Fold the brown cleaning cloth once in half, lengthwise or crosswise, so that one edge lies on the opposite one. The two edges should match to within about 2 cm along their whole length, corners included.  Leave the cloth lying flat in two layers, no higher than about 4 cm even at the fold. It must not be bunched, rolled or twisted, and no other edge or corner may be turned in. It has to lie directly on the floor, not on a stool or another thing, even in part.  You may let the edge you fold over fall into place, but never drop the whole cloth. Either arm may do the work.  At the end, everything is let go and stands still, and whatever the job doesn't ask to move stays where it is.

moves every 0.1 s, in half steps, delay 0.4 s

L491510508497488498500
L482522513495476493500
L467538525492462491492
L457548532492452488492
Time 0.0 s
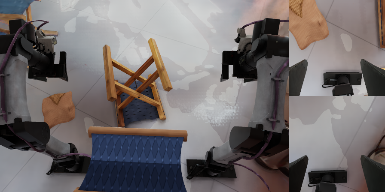C556 R584636360504587549600499493087 L407637365503588547600499497087

L451554535492448488490
L450556534492446488495
L451556533490446487493
L451556533490446487495
L451558533492446488492
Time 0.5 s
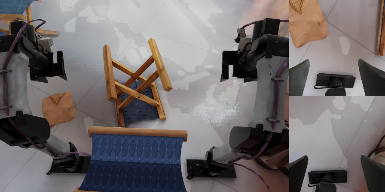C556 R584636360504587549600499493087 L403643370500590544599494514078

L451558533490444490495
L451558530489444488492
L451558533490444490495
L450558534492444491492
L450554534493444489495
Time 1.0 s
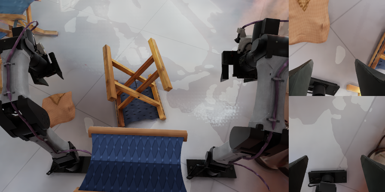C556 R584636360504587549600499493087 L394654377494593537588488545067

L448556533493444489492
L449554536495444491495
L449548539495444493493
L449544541497444495495
L446546542497442495492
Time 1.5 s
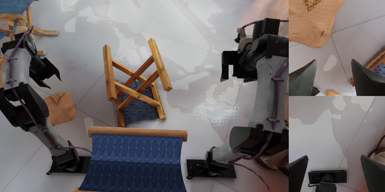C556 R584636360504587549600499493087 L385667383492596525568487573055

L446548542497442495495
L448550540497442495493
L449552539497444495495
L451554535497444495500
L453558534495444493500
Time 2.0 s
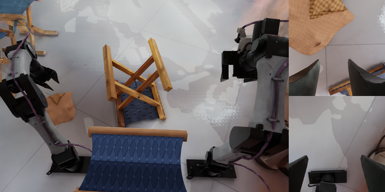C556 R584636360504587549600499493087 L378680389493599514539490591044

L457558532497444495500
L462552529497450495500
L470540525498458496500
L474530523500462497500
L478526518500466497500
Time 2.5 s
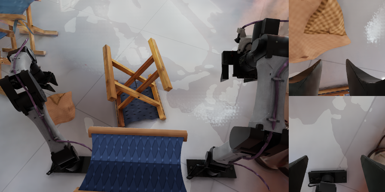C556 R584636360504587549600499493087 L371693395496600505507495600038

L482522516500468497500
L483520515500472497500
L484514513501478498500
L486514512501482498500
L487514510501484498500
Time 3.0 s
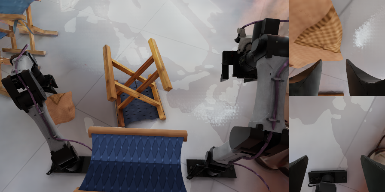C556 R584636360504587549600499493087 L367702397499600500483500599038

L487518510502484497500
L487516510504486498500
L488510508503490500500
L492510504501492498500
L494510501
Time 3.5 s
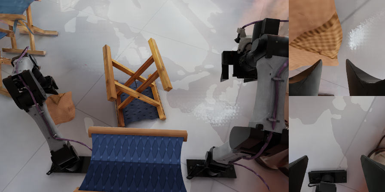C556 R584636360504587549600499493087 L367705398500600498473502596038

L494510501
L493510499
L494510498
L497508498
L500504500
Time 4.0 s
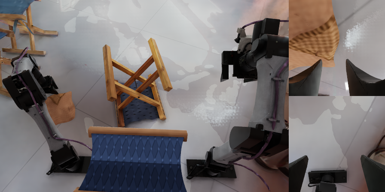C556 R584636360504587549600499493087 L366705399500600499469501595038

hold
hold
L500506497
L499512494
L501510493
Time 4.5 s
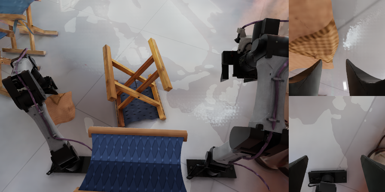C556 R584636360504587549600499493087 L365707399501600499467501594038

L501510493
L498510496499502502500
L501506496
L500508497
L500514497
L500512497
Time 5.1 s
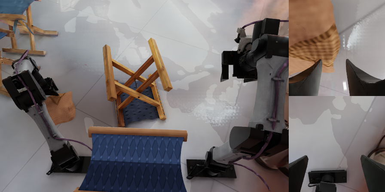C556 R584636360504587549600499493087 L365709399501600499467501594038

L501516493
L499516494
L499516494
L500500500500500500500
hold
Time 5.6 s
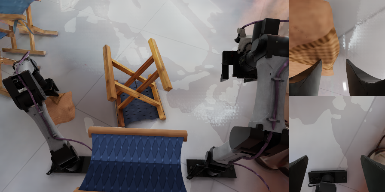C556 R584636360504587549600499493087 L365711399501600500467501594038

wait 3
L500496500
L500496500500500500461
L500496500500500500461
L499496502502500501482
L499502494498502503492
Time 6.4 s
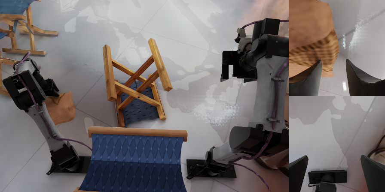C556 R584636360504587549600499493087 L365711399501600500467500594038

L499502494496502502492
L498502496498502503492
L499476492
L501450486
L507414472
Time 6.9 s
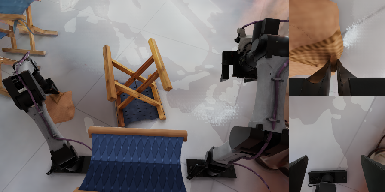C556 R584636360504587549600499493087 L365711399502600501466500594009

L508380468506502505492
L508362458517502508492
L513366442521500509492
L515404443519502508492
L511436460516502505492
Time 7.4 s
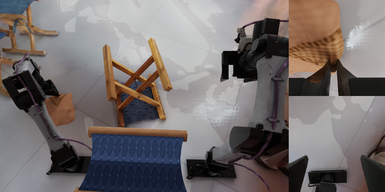C556 R584636360504587549600499493087 L367709395504600494466507594009

L510460477515504504492
L508468483513502503492
L507464488515502504492
L505458491516502505492
L506456492518502504492
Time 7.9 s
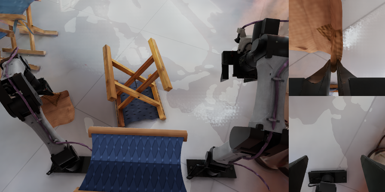C556 R584636360504587549600499493087 L370692384500600500465500594009

L506458492518502504492
L505462497516502502492
L504466501513504503492
L502468507512504502492
L502468507512504502492
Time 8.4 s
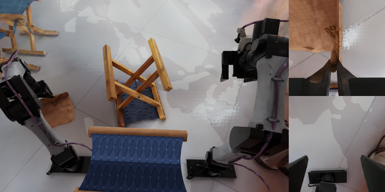C556 R584636360504587549600499493087 L371692380499600502465498594009

L501468508512502502492
L501468508512502502492
L501472508512502502492
L501480506509502502492
L501490506
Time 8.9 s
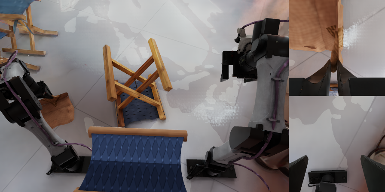C556 R584636360504587549600499493087 L371691378499600504466496594009

hold
hold
hold
hold
hold
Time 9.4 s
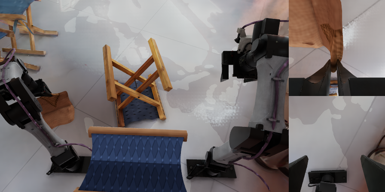C556 R584636360504587549600499493087 L371687379498600508467491594009

hold
L510500472510500503492
L516500444519500508492
L521494435518500507492
L524500435521500506492
L528520433521502506492
L534532425518502504492
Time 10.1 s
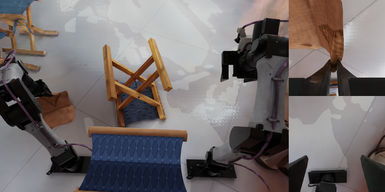C556 R584636360504587549600499493087 L372688378496599513467486593009

L532540428516504502492
L531550432516504502492
L531556435514504501492
L532562441511506499492
L528568448508506499492
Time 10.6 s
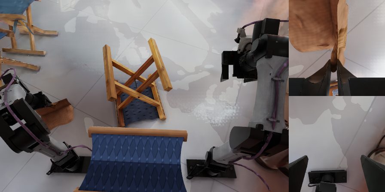C556 R584636360504587549600499493087 L376689363487594532467466588009

L527558460502506497492
L526554467499506494492
L518548474
L515536481498504496516
L514522486498502496516
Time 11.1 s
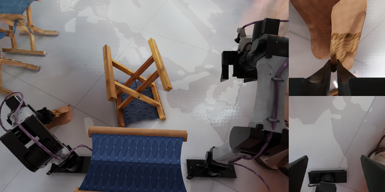C556 R584636360504587549600499493087 L379700352483590540469457584009

L509510495500502497513
L508508496
L508508496
L507508495
L505488497494500495516
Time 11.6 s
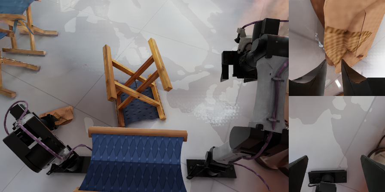C556 R584636360504587549600499493087 L381706348485590541470456585023

L504466498491500495516
L496428502479500494524
L483396512474500497515
L476392517468500498519
L477408513460498496511
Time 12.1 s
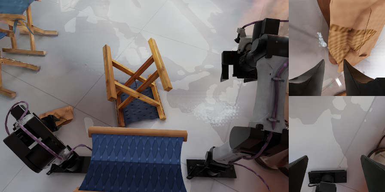C556 R584636360504587549600499493087 L383707346488591539468460586034

L479436507461496497511
L478452508467494499505
L481474505478494503500
L483488505486494504500
L489496501491496505500
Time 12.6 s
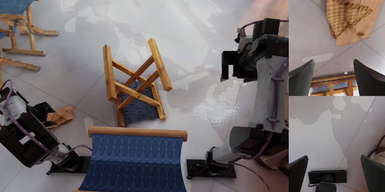C556 R584636360504587549600499493087 L384688347499598519469482593065

L493496502493496505500
L493496502495498503500
L495496503495498503500
L495496503
L496498502
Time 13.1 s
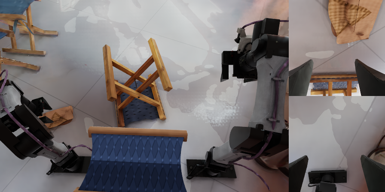C556 R584636360504587549600499493087 L382684347499600509467491594068

hold
hold
hold
hold
hold
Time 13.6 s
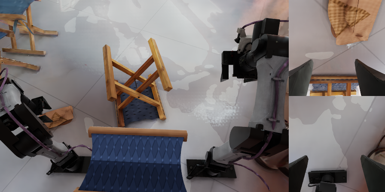C556 R584636360504587549600499493087 L382684347498600507467493594068

hold
hold
hold
hold
hold
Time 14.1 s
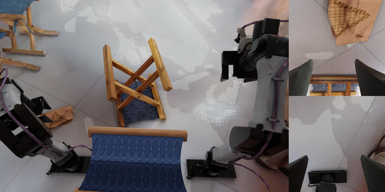C556 R584636360504587549600499493087 L382684347497600506466493594068

hold
hold
hold
hold
hold
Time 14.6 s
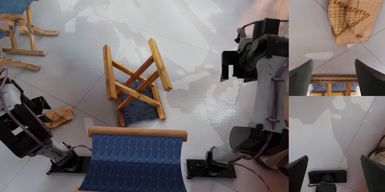C556 R584636360504587549600499493087 L382684347497600506466493594068

done
